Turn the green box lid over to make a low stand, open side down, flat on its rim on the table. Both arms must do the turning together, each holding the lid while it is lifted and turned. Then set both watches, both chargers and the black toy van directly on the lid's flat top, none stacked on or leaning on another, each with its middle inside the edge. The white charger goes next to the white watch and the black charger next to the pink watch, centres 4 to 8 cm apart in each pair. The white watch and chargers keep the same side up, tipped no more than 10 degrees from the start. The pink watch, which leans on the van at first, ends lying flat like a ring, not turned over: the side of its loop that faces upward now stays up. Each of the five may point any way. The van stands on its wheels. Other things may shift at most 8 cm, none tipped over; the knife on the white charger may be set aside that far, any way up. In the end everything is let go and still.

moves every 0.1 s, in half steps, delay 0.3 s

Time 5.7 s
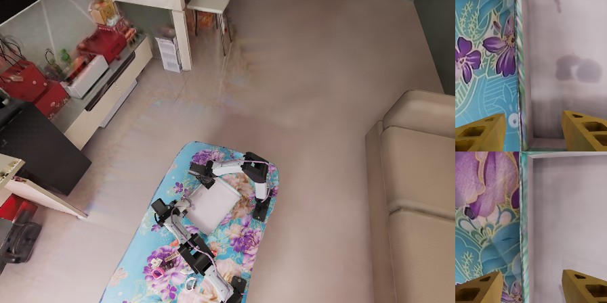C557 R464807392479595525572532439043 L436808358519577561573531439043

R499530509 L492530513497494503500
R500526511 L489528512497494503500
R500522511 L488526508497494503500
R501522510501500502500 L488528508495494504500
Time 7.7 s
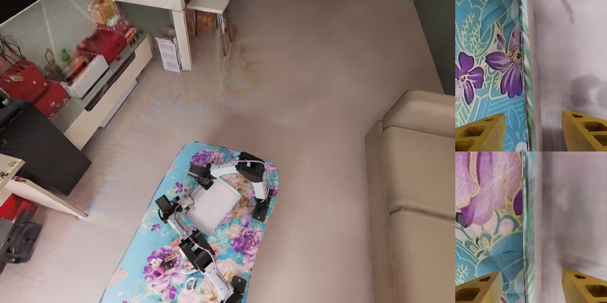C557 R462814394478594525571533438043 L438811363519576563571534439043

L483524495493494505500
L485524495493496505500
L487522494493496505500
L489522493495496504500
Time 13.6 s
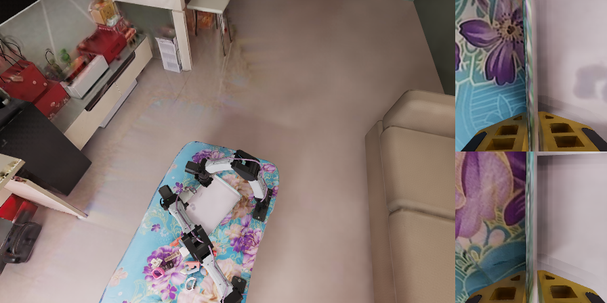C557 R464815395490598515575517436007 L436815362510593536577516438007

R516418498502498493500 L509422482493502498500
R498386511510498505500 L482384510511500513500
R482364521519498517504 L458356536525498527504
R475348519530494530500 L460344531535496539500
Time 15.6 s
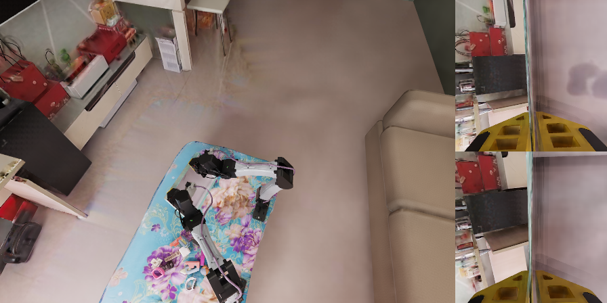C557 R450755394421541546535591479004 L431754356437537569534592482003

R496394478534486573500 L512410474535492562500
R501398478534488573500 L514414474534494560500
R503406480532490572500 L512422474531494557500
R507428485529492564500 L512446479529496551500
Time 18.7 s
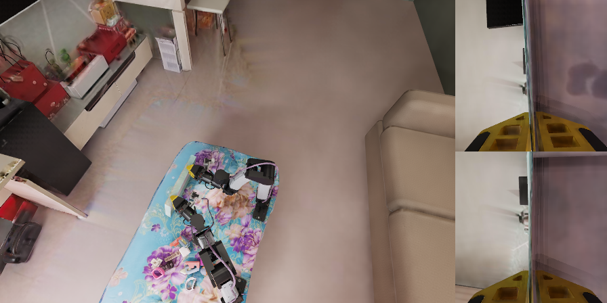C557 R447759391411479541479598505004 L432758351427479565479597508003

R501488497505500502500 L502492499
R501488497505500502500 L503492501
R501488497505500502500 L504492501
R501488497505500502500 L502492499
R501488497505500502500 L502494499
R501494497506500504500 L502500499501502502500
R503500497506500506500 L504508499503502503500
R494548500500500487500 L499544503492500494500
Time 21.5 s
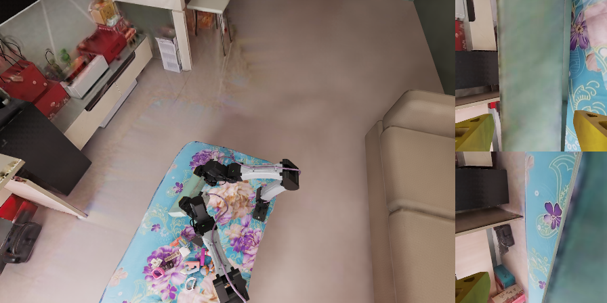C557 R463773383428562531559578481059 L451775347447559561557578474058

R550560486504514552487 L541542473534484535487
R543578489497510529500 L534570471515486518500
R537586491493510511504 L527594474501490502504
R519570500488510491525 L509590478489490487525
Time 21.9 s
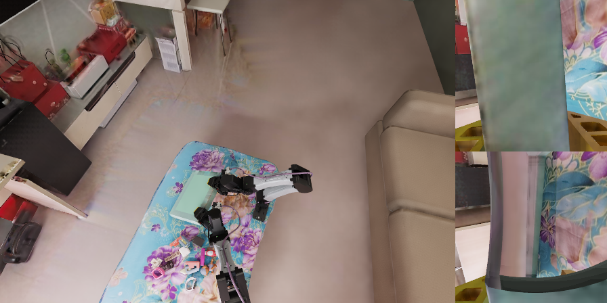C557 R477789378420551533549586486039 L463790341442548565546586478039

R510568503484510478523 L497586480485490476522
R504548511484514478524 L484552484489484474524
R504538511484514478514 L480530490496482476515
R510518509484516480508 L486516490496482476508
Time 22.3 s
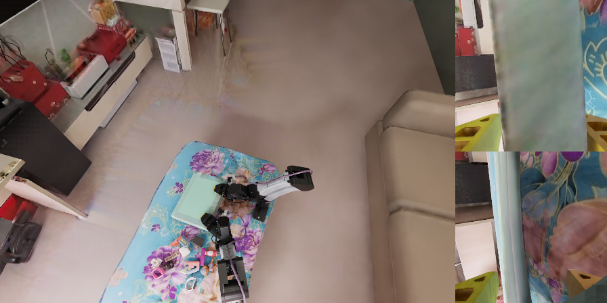C557 R483806375421553532552585487059 L470806338442550564545585474058

R529526505484514474500 L498526477489484474500
R548526498483514470500 L516528469484486472500
R559526494482514466500 L533528463482488466500
R562520491482514466500 L543526459481490464500
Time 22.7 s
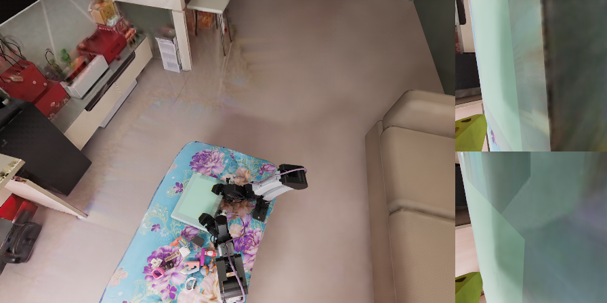C557 R483809375427561531559579484073 L468808338444555562553581475073

R562516489482514466500 L547522460481490464500
R557510486482512468500 L545514465482490468500
R552508486484512472500 L540508469485490469500
R542504492486512478500 L529502475489490476500
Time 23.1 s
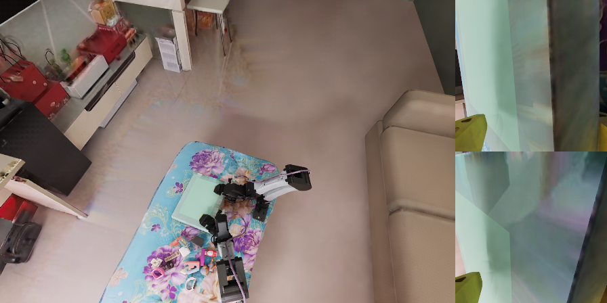C557 R488810374434569529566572480073 L472809336451564559562573473073

R530502496490512482500 L519494481494490483500
R525504500491514486500 L508490487497488491500
R520504502492514490500 L500490489498488494500
R516502503494514494500 L497488492499488496500
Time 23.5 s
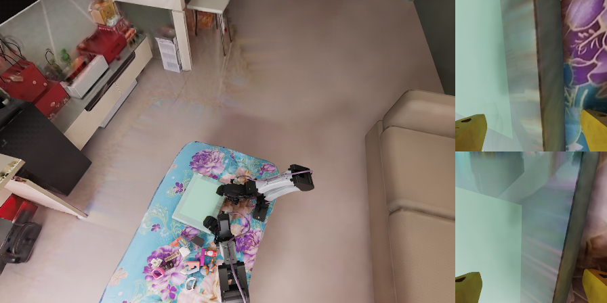C557 R493810372441577525574564477073 L479811334461574555571562468073

R514500504495512493500 L495488493499490498500
R512500504496512495500 L495488493499490498500
R510498503496512495500 L495488493499490498500
R510498503494512496500 L495488493499490498500
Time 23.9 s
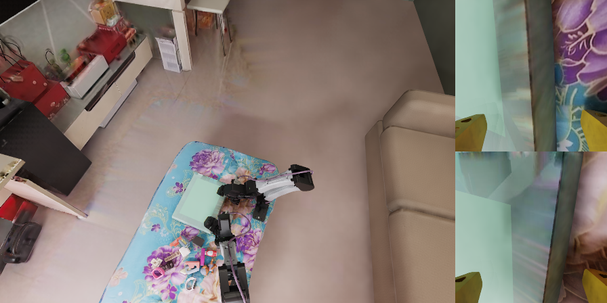C557 R494810371443579525575562476073 L480812333462575554573561468073

R510498505494512496500 L495488493499490498500
R510498505497514497500 L495488493499490498500
R511498507496514495500 L495488493499490498500
R511498507496514495500 L494488496500492500500
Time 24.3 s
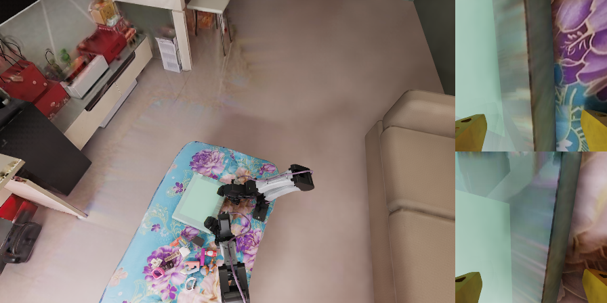C557 R494810371443579524575561476073 L480812333462575554573560468073

R512498509497514497500 L493488498503494501500
R509498507497514497500 L492488503503494503500
R510498509497514497500 L494486506503496503500
R512498509497514497500 L494486506504496505500
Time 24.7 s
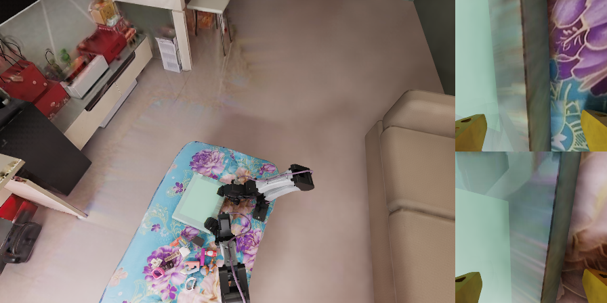C557 R494810371443579524575561476073 L480812332463577551575558468073

R509498507497514497500 L492486507506496504500
R512498509497514497500 L490486508506496504500
R512498509497514497500 L490486508506496504500
R510498509497514497500 L490486508506496504500
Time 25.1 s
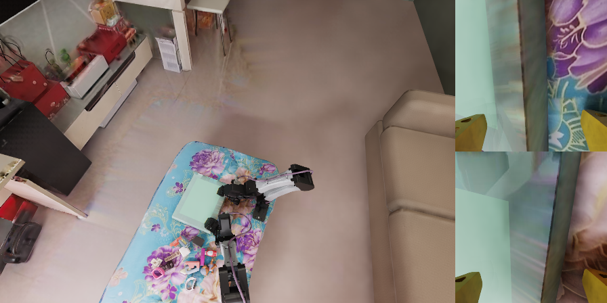C557 R494810371443579524575561476073 L481812331463578551575557468073

R512500509496514495500 L490486508506496504500
R512500509496514495500 L490486508506496504500
R511500507497514497500 L490486508506496504500
R511498507497514497500 L490486508506498504500
R512500509496514495500 L492488507506498504500
R512500509496514495500 L494490506506498504500
R512498509497514497500 L494492506
R511500507497514497500 L494492506
R511500507496514495500 L496494506
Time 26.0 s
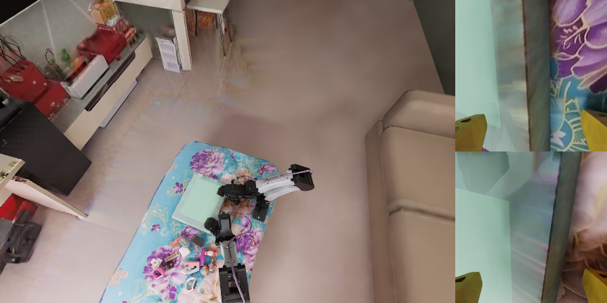C557 R494810371443579524575561476074 L480811331462577551575558469073

R512500509496514495500 L496494506
R512484511496520495500 L496480506
R515468514497524497500 L496468506
R521440522497536497500 L496444506501488496500
R530424530499544496500 L496430501498476488500
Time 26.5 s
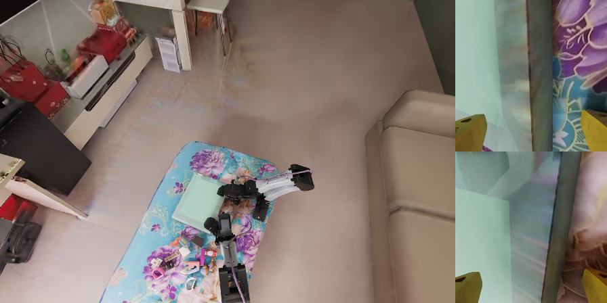C557 R494810371444579524575561475074 L480811332461576551575559469073

R558424573500560494500 L493438492495458479500
R586434612499570490500 L491458475487446471500
R613456646499578485500 L479482452481438464500
R620468646497572484500 L465496436477432459500
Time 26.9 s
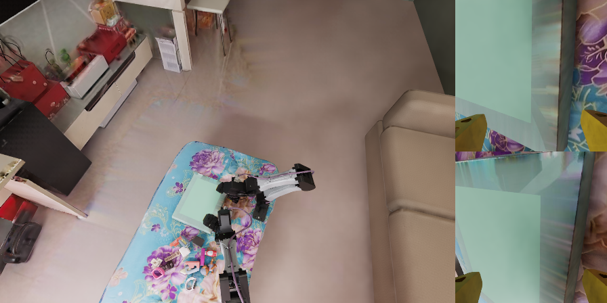C557 R493800372443578527571563468074 L479801335460575552578557477073

R603480618495556485500 L444508420474430456495
R584484593492542488500 L433514411473430454495
R554488557493524492500 L438514414475432454495
R534490537492516494500 L449514421479436452500
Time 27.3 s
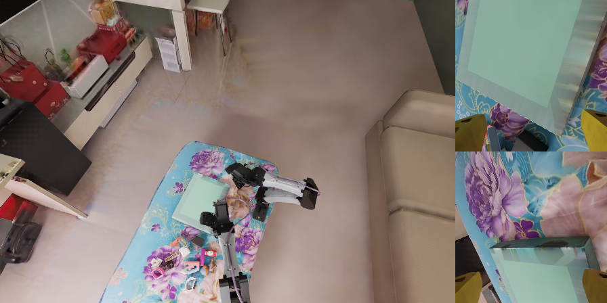C557 R506790397459576550550565443074 L476790334459582541590544501072

R517492513495508498500 L458514428481438452500
R508492504496506499500 L460514429480438450500
R508492499496506501500 L456514429482436449494
R509492501496508501500 L453514428482436449494
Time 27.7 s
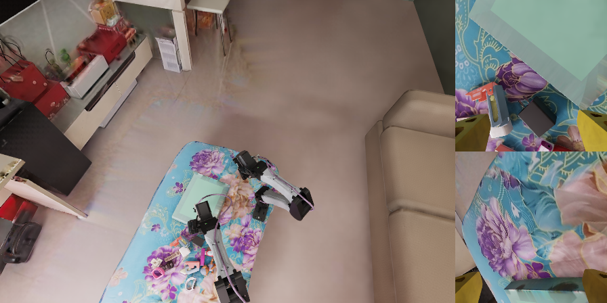C557 R515788408470579553545561435074 L461786322466592521590525537067

R509492501496510501500 L463522430482436449495
R509492501496510501500 L474528439483438447500
R509492501496510501500 L492554454484454455500
R509492501496510501500 L502576463487468464500
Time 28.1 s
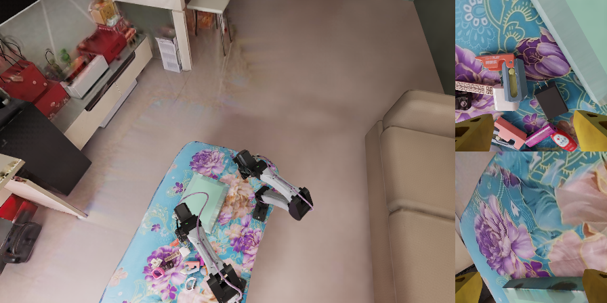C557 R515788408469579553546561435074 L451784315478597510577511563061

R509492501496512501500 L513580476489482474500
R511492500496512501500 L517576483491492480500
R511492500496512501500 L513558489493496486500
R511492500496512501500 L509544490494498489500
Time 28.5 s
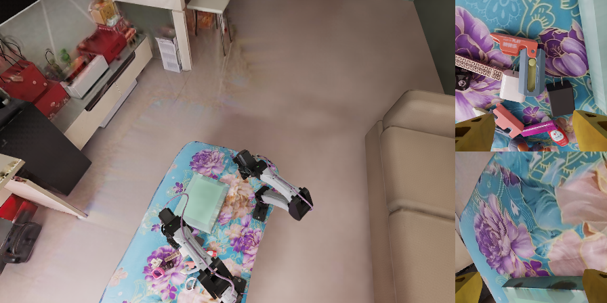C557 R515788408469579552546561436074 L445788309492600503561503579060

R511492500496512501500 L507534489494498489500
R511492500496512501500 L509532488494498489500
R511496500496512501500 L510532486492498488500
R510502499496510499500 L510532486492498488500
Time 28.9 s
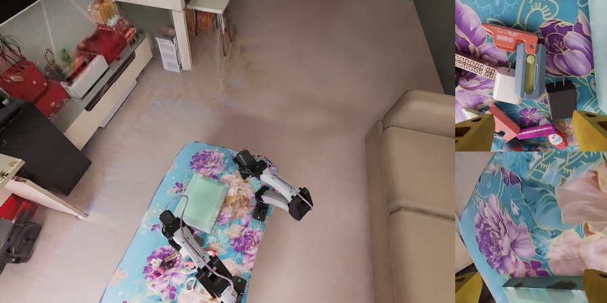C557 R514788408468579552546561436074 L446793309495600502559501580060

R510504499497508497500 L511532483492500488500
R508504499499506498500 L511532483492500488500
R506502500 L511532483492500488500
R506502500 L511532483492500488500
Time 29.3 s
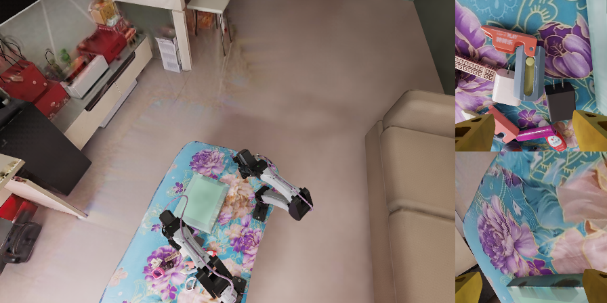C557 R515787408469579552544561434074 L446793309494600503559501581060

R507502502 L511532483492500488500
R507502502 L508528487492500490500
R506502500 L509522490492500490500
R506502500 L509522490493500492500
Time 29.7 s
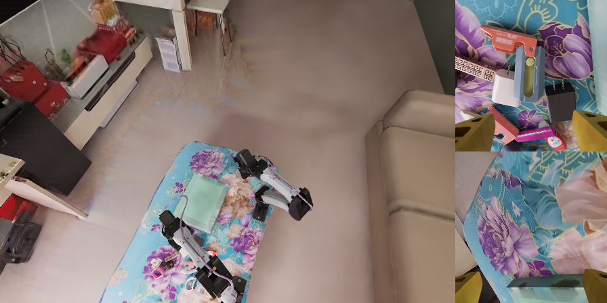C557 R515787408469579553543561433074 L446793309495600503559501581060

R506502500 L509522490493500492500
R506504500 L507520491493500492500
R506504500 L509520490493500492500
R506504500 L509520490493500492500
R504504501 L507520491493500492500
R504504501 L507520491493500492500
R504504501 L509520490493500492500
R504502501 L509518490493500492500
R504502501 L507518491493500492500
R504502499 L509518490493500492500
R504502499 L509518490493500492500
R504502499 L506536492496506495500
R504504499 L502554493499510498500
R504504499 L503568490499510496500
R504504499 L503564490499508496500
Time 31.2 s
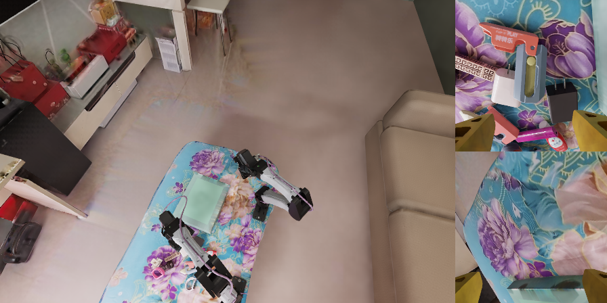C557 R515787408470579553543561433074 L446795309496600502559501581060

R504504499 L499550496499506498500
R504504499 L501546497499506496500
R504504499 L502544495496504495500
R504504499 L506544492495504493500
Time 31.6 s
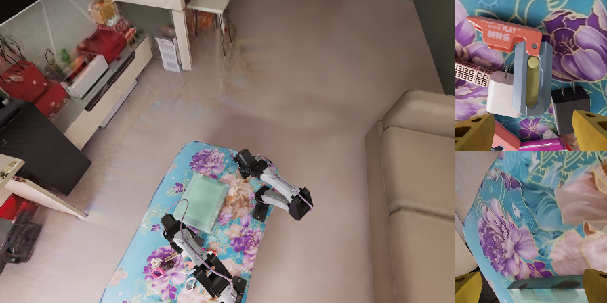C557 R515787408470579553543561433074 L447802307496600502561501580060

R504504499 L509542490493504492500
R504504499 L511538488493504492500
R504504499 L511538488493504492500
R502504499 L512536487493504492500
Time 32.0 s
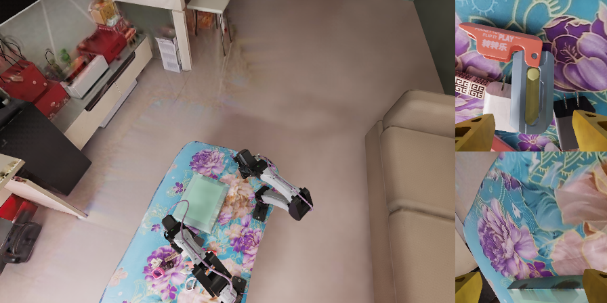C557 R515787408470579553543561433074 L447806308496600503561501579060

L511534488493504492500
L511530488493504492500
L511526488493504492500
L511524488494504494500
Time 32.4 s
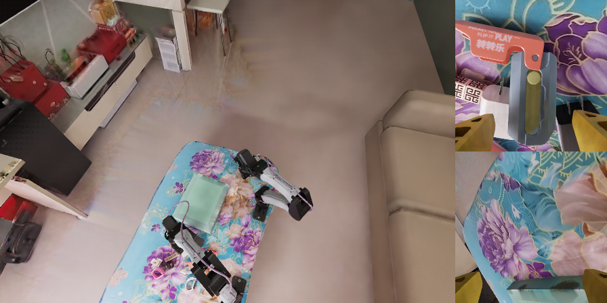C557 R516787408471579553543561433074 L447808308496600502561501579060

L512524487493504492500
L512522487493504492500
L512520487493504492500
L512520487493504492500
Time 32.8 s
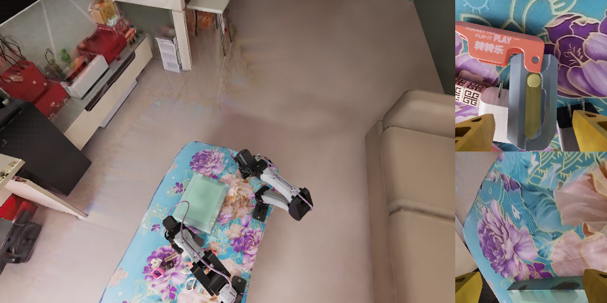C557 R516787408471579553542561433074 L447809308496600502561501579060

L512522487493504492500
L511522488493504492500
L511518488494502494500
L509516488495502493500
L509514488496502495500
L509512490496502495500
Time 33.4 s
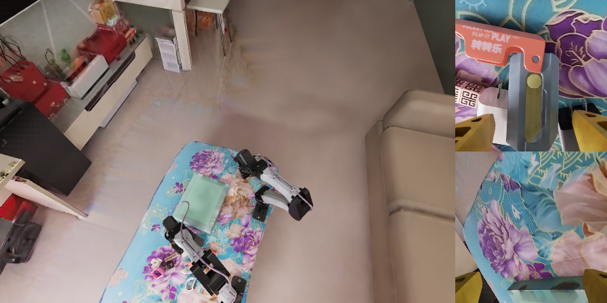C557 R516787408471579553542561433074 L447810307497600501561501579060

L509512490496502495500
L507510491496502495500
L506510492496502495500
L506510492496502495500
